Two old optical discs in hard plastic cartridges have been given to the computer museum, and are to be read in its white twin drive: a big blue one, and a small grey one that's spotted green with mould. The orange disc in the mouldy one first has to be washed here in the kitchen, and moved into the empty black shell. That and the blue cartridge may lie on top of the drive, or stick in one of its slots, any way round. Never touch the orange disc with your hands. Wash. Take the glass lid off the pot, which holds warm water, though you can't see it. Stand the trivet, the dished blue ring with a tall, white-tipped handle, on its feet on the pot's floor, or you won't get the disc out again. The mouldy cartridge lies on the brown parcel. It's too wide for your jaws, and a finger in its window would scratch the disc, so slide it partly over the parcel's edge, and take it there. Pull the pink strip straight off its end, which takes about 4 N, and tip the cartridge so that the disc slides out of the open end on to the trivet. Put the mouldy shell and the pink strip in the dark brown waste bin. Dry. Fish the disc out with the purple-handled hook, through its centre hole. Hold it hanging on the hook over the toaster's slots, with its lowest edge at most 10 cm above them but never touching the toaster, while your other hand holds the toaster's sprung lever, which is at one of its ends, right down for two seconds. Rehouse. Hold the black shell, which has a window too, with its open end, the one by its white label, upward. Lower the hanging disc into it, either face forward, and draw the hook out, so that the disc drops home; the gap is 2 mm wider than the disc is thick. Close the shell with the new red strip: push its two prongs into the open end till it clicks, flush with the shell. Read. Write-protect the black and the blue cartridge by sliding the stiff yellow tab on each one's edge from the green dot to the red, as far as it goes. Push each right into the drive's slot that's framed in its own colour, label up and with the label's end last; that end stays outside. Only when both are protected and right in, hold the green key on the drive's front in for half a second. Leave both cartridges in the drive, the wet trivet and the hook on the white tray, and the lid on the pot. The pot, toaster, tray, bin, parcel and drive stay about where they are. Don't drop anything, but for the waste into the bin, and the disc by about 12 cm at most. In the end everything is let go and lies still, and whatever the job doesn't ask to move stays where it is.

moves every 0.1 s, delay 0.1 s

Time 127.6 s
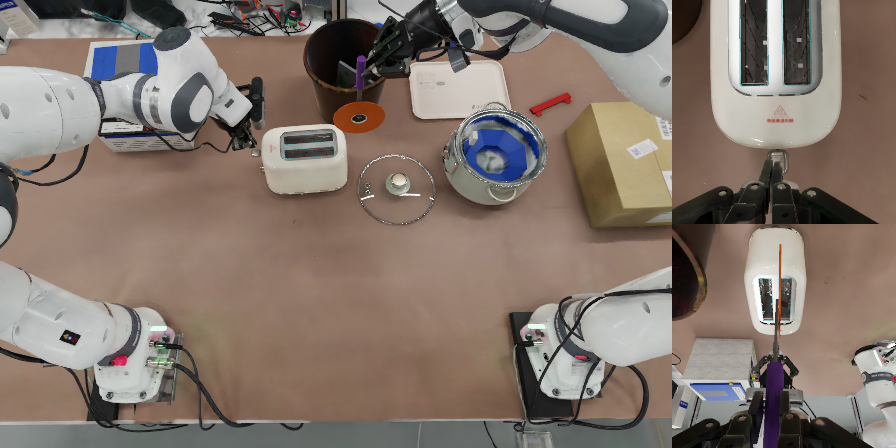C569 R510658394428569492512501401016e621595299 L444721391520598501508499400000e383596301

R437502505500503501490 L498497498
R443502506 L498497498
R455501508 L499498499
R465501509
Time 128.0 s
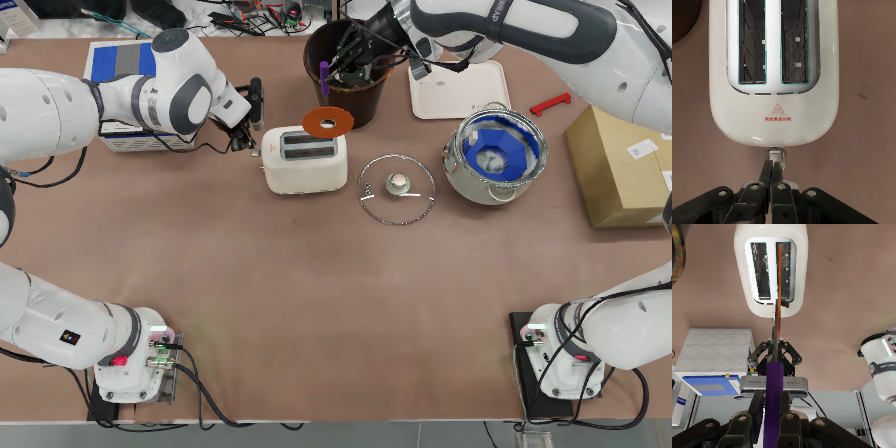C569 R493659392427568493510501401016e615598304 L444720391521598501508500400000e383596300

R478500511
R486499512
R491499511
R493498510
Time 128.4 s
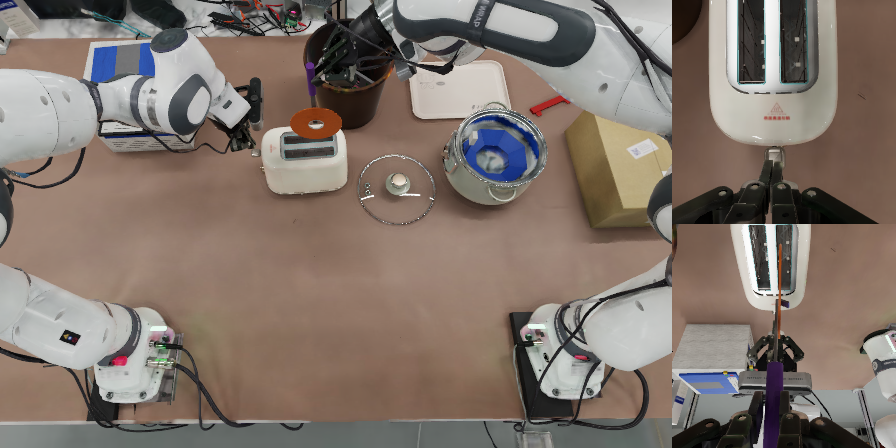C569 R487659392427568493510501401016e612599307 L444720391521598501508500400000e382595300

R493499509
R493499509
R494500508
R494501505
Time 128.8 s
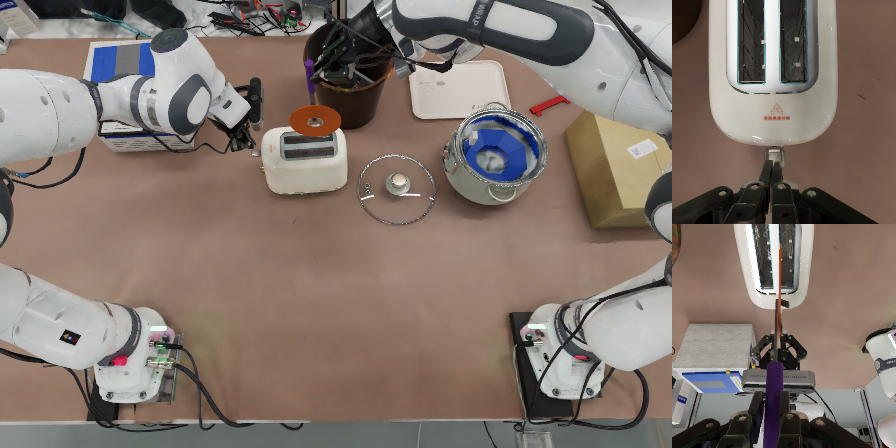C569 R487659394427568494509501400016e612600308 L444720391521598501508500400000e382595300

R496501503
R498500500
hold
R501499498
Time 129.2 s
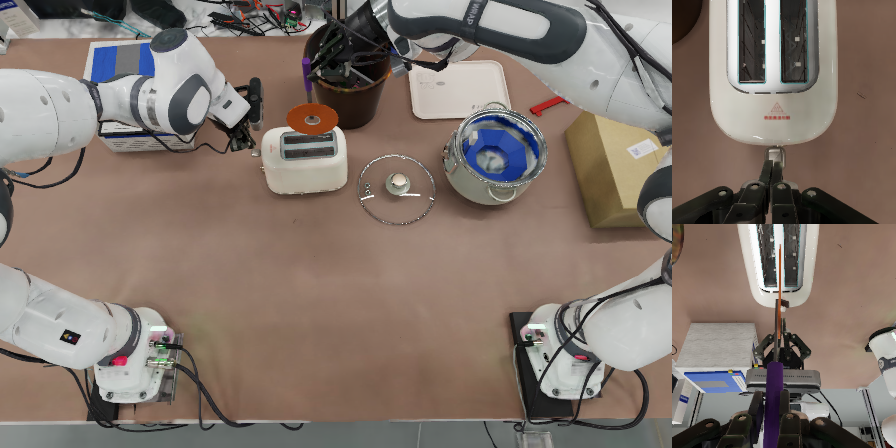C569 R485659395427568494509501400016e611601309 L443720391521598501508500400000e382595300

R501499499
R502499499
R502499499
R502499499
R502500499
R502500499
R502500499
R502500499
R502500499
R502500499
R502500499
R502500499
R502500499
R502500499 L500505501
R502500499 L499511502
R502500499 L498518502
R502501499 L498523503
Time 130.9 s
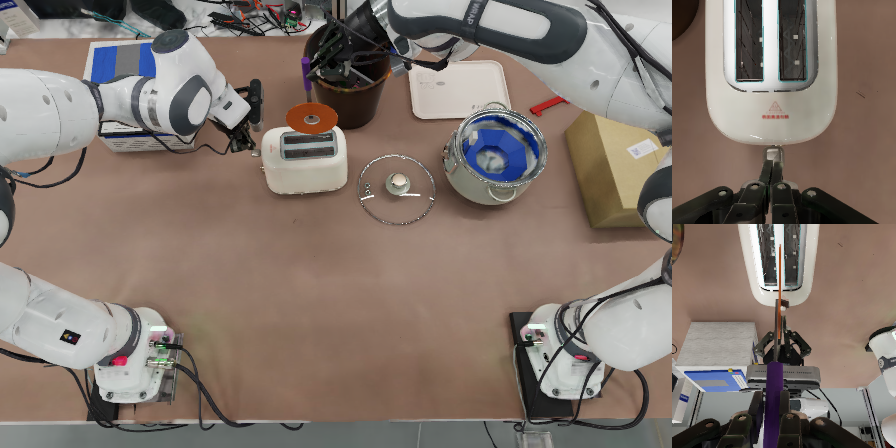C569 R485659395427568494509501400016e611601309 L443722390520598500508499400000e383596301

R502501499 L499526503
R502501499 L500529503
L500530502
L500530501
